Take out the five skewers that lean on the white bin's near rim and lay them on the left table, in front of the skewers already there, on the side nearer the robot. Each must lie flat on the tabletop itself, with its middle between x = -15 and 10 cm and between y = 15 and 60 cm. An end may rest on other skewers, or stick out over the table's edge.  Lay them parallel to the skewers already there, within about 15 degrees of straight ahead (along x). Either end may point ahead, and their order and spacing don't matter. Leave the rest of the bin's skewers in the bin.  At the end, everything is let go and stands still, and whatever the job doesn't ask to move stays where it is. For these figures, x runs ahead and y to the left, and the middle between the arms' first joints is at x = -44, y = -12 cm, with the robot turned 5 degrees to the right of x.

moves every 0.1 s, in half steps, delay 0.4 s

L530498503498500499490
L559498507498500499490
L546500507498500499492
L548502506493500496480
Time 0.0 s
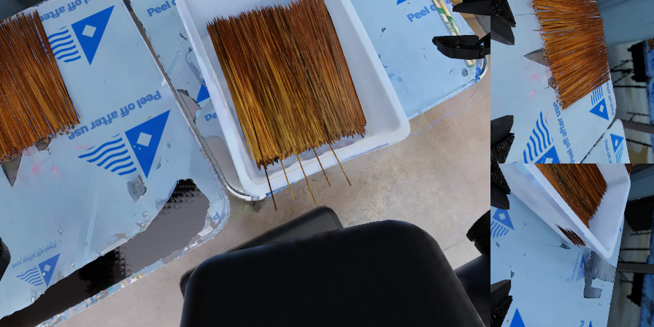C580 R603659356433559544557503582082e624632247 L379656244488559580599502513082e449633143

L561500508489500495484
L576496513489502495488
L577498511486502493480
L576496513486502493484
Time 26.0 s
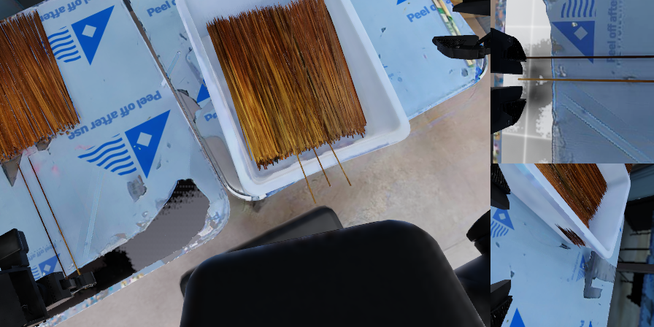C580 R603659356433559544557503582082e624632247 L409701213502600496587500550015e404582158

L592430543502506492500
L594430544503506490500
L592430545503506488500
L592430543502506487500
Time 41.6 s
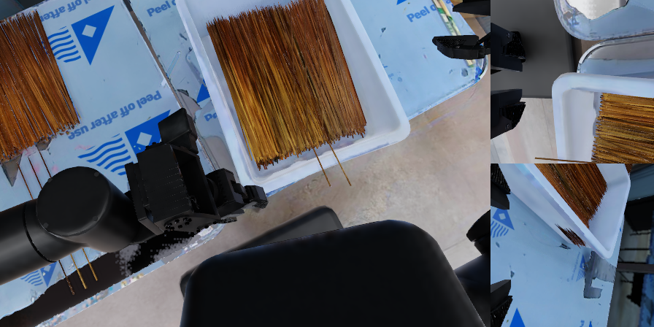C580 R603659356433559544557503582082e624632247 L504656256538592496585466540022e406587215

L559500529e545544540
L567500531502502496500e552554539
L554500522
L540498522
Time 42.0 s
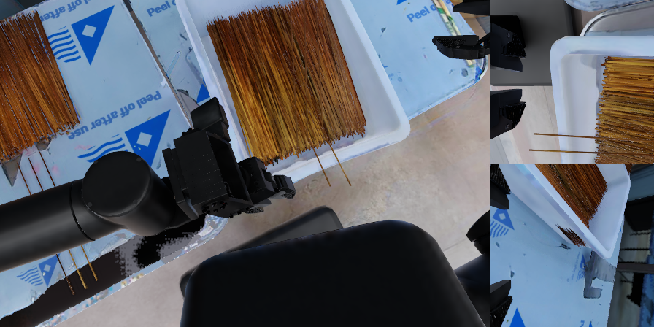C580 R603659356433559544557503582082e624632247 L518656261542590495584463538022e414595226

L536498522
L533498519e532528516
L526500515e527532509
L525500512
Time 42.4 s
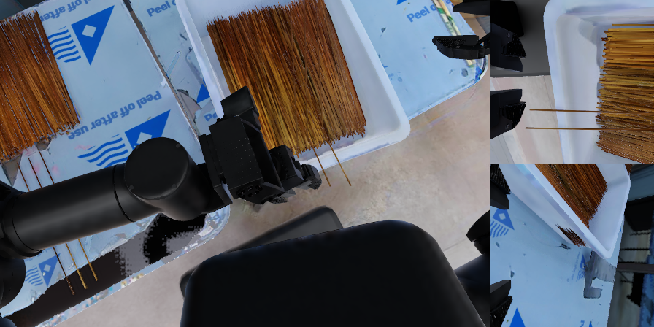C580 R603659356433559544557503582082e624632247 L530656265544590495584461537022e422602233

L519498511
L513498511
L511500510
L509500509e511514501
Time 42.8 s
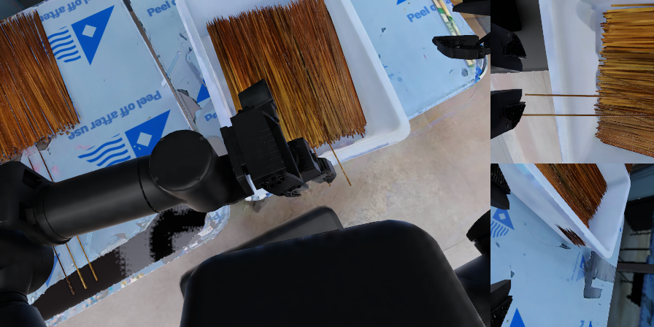C580 R603659356433559544557503582082e624632247 L535657268544590495584461537022e428605237

L510500507e512516499
L512498508
L507498508
L501498507
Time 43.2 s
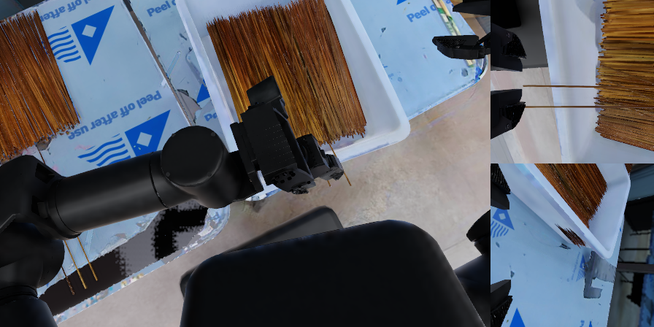C580 R603659356433559544557503582082e624632247 L539656270544590495584461537022e431606239

L500498504
L500498504
L500498504
hold
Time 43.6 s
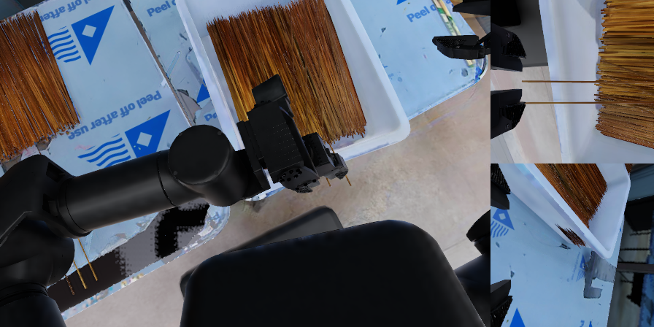C580 R603659356433559544557503582082e624632247 L541657270544590495584461537022e433608239

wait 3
L507522504
L517544506
L520548501
L517540497
L510522498498500499477
L504510495498500499477
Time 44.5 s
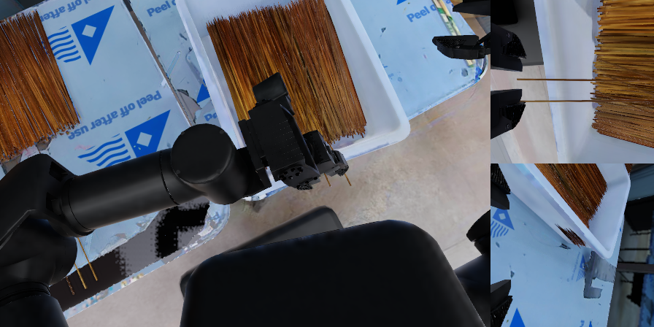C580 R603659356433559544557503582082e624632247 L541657272544590496584460537022e434608240

L502502496501500498484
hold
L499502497
hold
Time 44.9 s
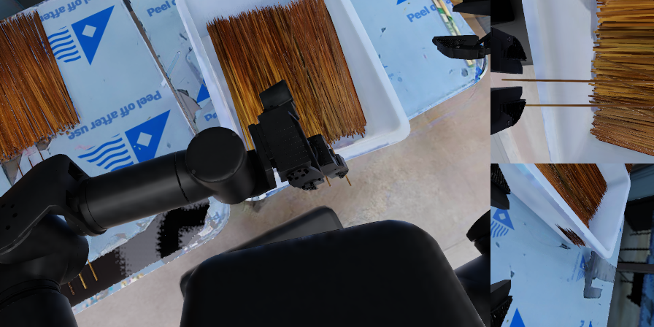C580 R603659356433559544557503582082e624632247 L544665272544590495584461538009e437611240

L483482498505500503498
L468462498511500505498
L454446502522500506498
L449438504526500506498
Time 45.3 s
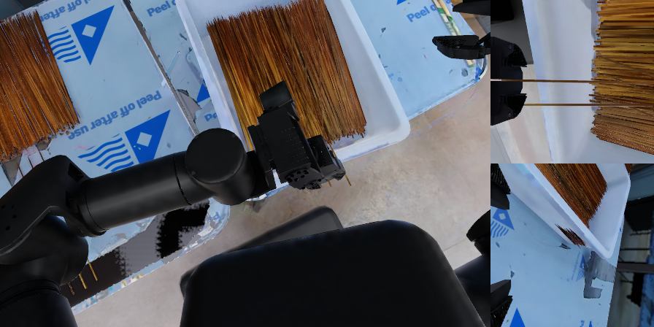C580 R603659356433559544557503582082e624632247 L544665272545589496584460538002e436611240

L468460502515500505498
L492484503505500503498e492482503
hold
hold
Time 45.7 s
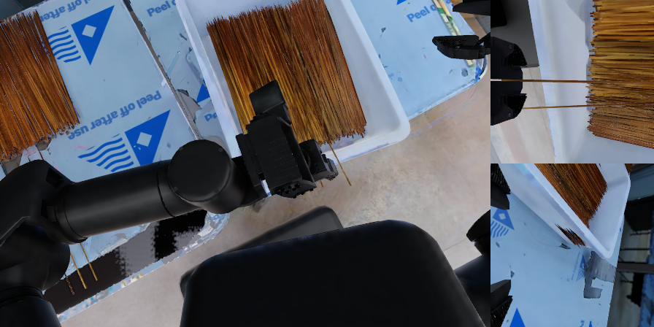C580 R603659356433559544557503582082e624632247 L537658271541591504585460534002e431608238

hold
L473498487
L445498475
L441500480
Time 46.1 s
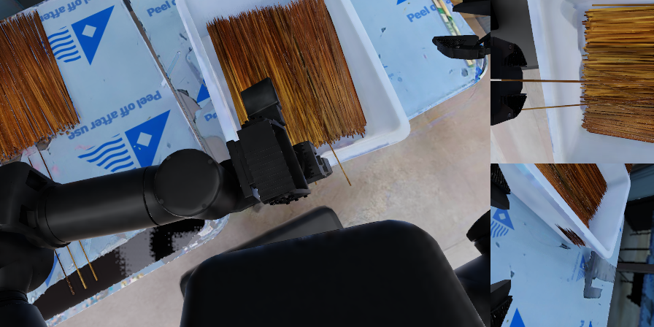C580 R603659356433559544557503582082e624632247 L535654272540591509586460532002e428605237

L443498479501498503498
L436498475500498504498e452470457
L431500473497498505498e450464451
L430504475497498505498
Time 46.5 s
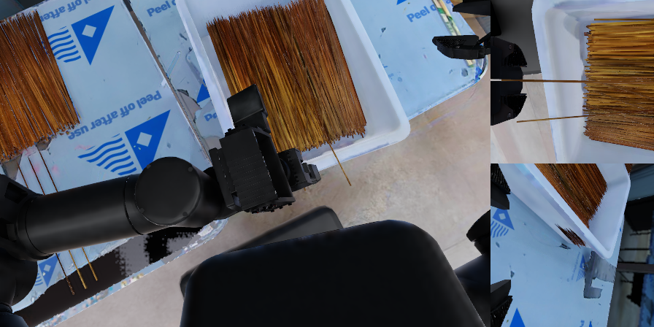C580 R603659356433559544557503582082e624632247 L528655268540591508586460532002e422603232

L431508473497498505498
L432510471499496506498
L434512472498496508498
L434516472496496507498
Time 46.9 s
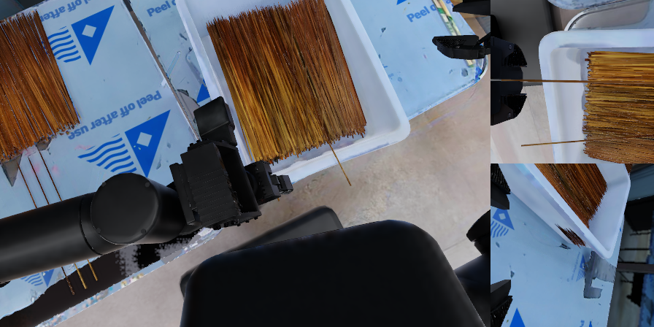C580 R603659356433559544557503582082e624632247 L516655263537593508587463533002e413599223

L431516473496496507498
L433520474498496508498e476472444
L435522475498496508498e480472446
L433524474497496510498
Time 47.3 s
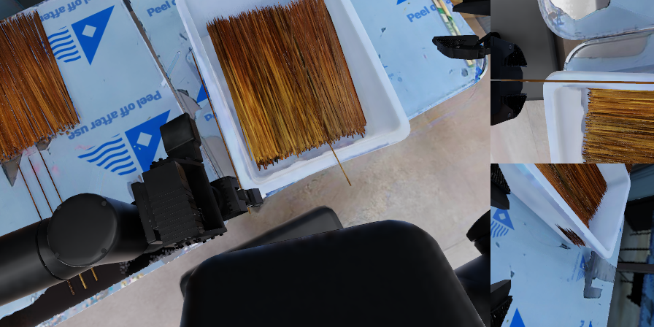C580 R603659356433559544557503582082e624632247 L502657257533594507587467536002e406595211

L435528475497496510498
L437530474496496509498
L437532474496496509498
L437532474496496509498
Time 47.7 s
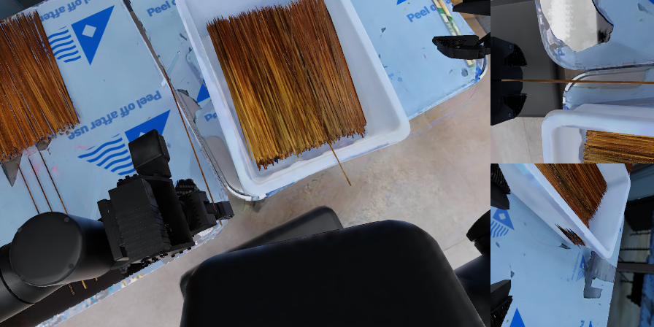C580 R603659356433559544557503582082e624632247 L489661252527596506588473539002e402591199

L437534474496494507498
L439534475496494507498
L437534474496496509498
L438534472496496509498
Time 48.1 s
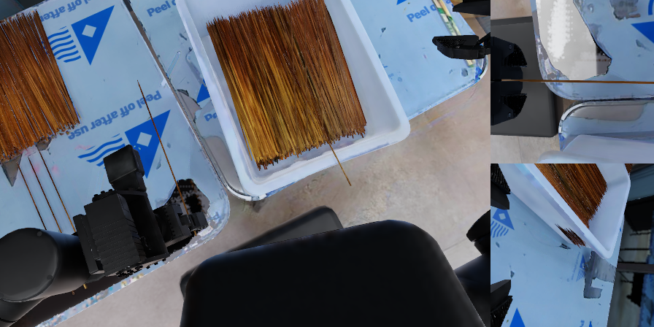C580 R603659356433559544557503582082e624632247 L476667247521598504589479541002e400589188

L437534474496494509498
L438534472496496507498
L438534472496496507498
L438534472496496507498
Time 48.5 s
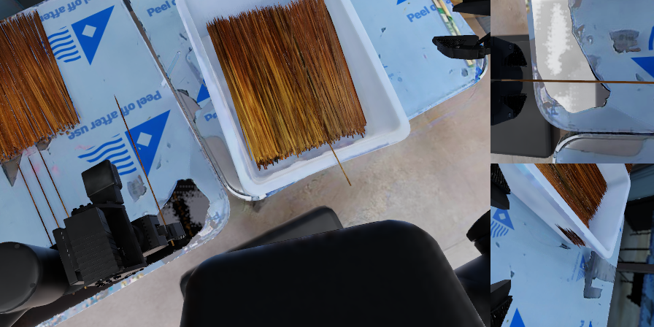C580 R603659356433559544557503582082e624632247 L464673241515599502589485544002e400588179

L440534473496496507498
L438534472496496507498
L436534471496496507498
L452526479497496505498
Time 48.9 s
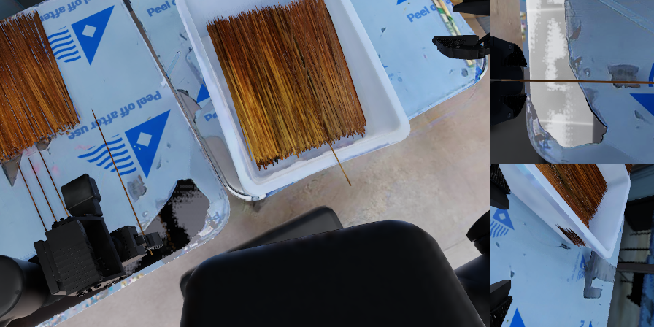C580 R603659356433559544557503582082e624632247 L453679237510599500588491546002e400586173

L454526480
L447530476498498504498
L436532471496496507498
L455524478
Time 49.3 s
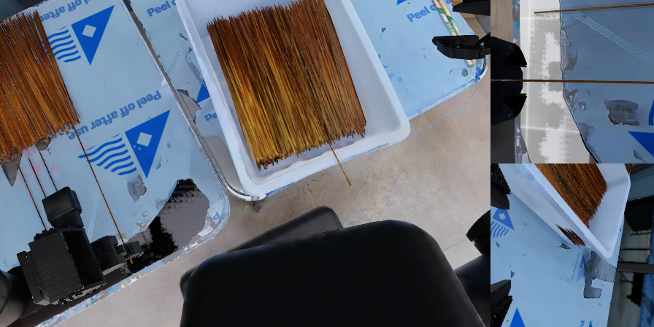C580 R603659356433559544557503582082e624632247 L439686231505600499587496549002e401585167

L466528483
L473530487
L477530484
L483524489
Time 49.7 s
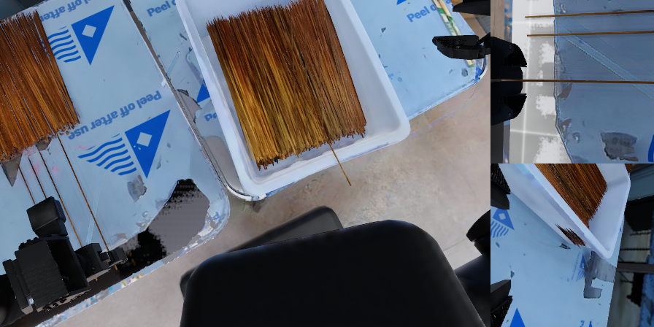C580 R603659356433559544557503582082e624632247 L430691228503600498587499550002e402585164

L485520490
L488516492
L490512493
L494510495
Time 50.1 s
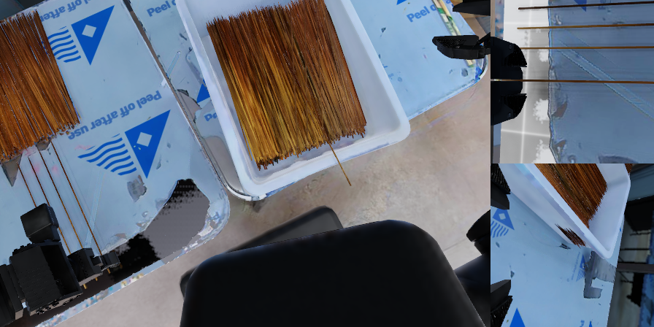C580 R603659356433559544557503582082e624632247 L424697225502600498586499550002e402585164

L494510495
L492512494
L493510496
L496506498499500502514
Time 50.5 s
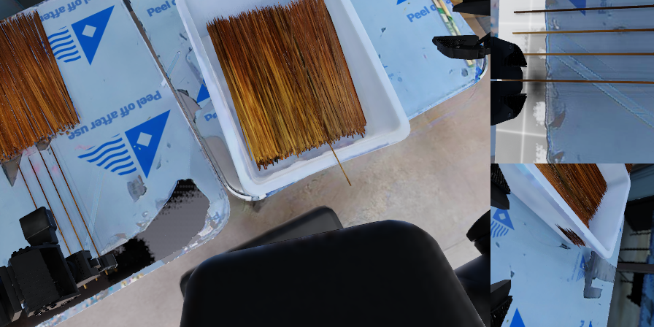C580 R603659356433559544557503582082e624632247 L422700224502600497586499550002e402585164

L499506497500500500512
L499504497500500500510
hold
hold
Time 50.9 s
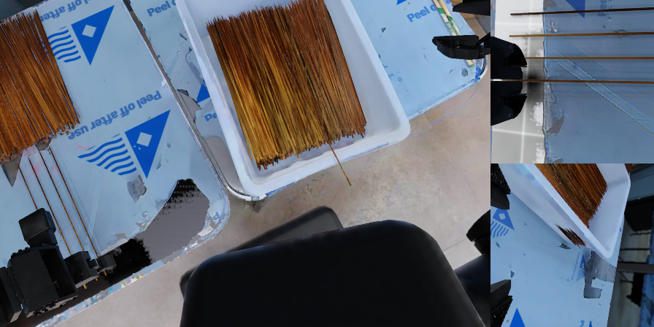C580 R603659356433559544557503582082e624632247 L421702223502600497586499551002e402586164

hold
hold
L515466505500502500510
L530432512500502500510
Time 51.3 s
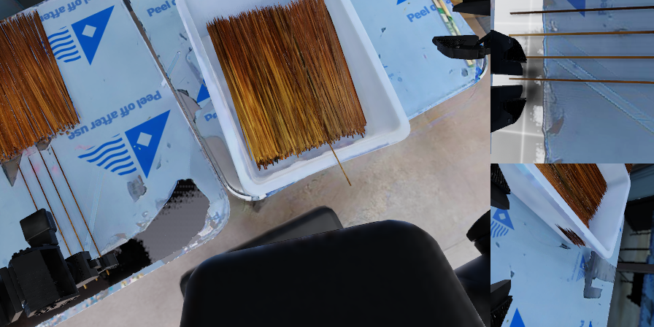C580 R603659356433559544557503582082e624632247 L421702223502600497586499550012e402586164

L562420533503502495508
L583424541504502493500
L597428543503502488500
L597430543503502488500
L595430542502504487500
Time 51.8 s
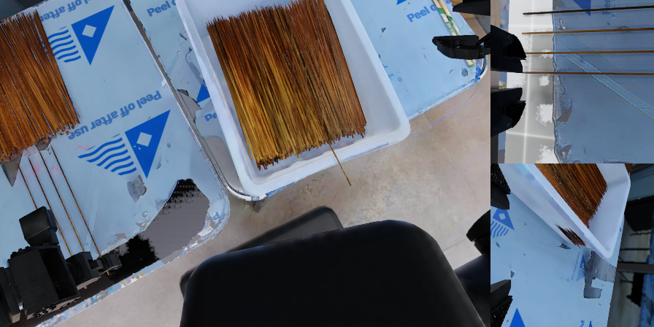C580 R603659356433559544557503582082e624632247 L424696223502600496587500550019e403584163

L598428541503506486500
L595428542504504487500
L595428542503504486500
L596430540503504486500
